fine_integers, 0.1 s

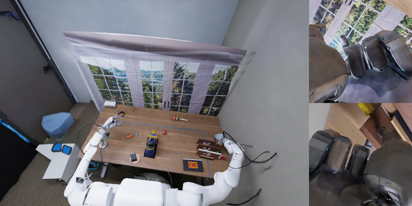R 548 -645 95, -2 -17 -99, -99 16 0, 10, tips -40 -159 223, -38 -176 223, -17 -148 123, 4 -150 118, 19 -160 112. L 598 266 302, 29 -89 -34, 95 31 -1, 31, tips -69 139 224, -69 180 224, -34 144 124, -13 145 122, 3 152 113. Camera -98 -29 1280, 69 1 -72, 5 -100 4
54758,-64535,9534,19455,-22951,1718,981,-3975,-15864,22283,-3810,-17585,22262,-1661,-14847,12273,369,-14986,11771,1895,-16013,11194,59823,26604,30181,11728,16304,-8327,3124,-6946,13908,22390,-6872,18003,22409,-3433,14378,12429,-1284,14536,12223,339,15235,11326

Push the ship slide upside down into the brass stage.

54664,-64598,11850,19436,-22967,1721,0,-3974,-15863,22282,-3795,-17543,22245,-1661,-14847,12273,369,-14986,11771,1893,-16020,11190,59841,26593,30209,11723,16298,-8325,3383,-6908,13997,22366,-6860,17974,22403,-3434,14380,12425,-1284,14536,12222,339,15235,11326
